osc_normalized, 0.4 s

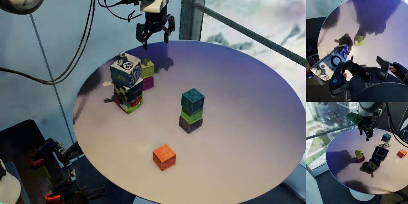R 681 134 214, 0 0 -100, 100 -9 0, 87. Camera 128 -609 807, 42 59 -69, 81 -59 0

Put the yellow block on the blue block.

[-0.070, 0.206, -0.153, 0.008, 0.011, -0.025, -1.00]
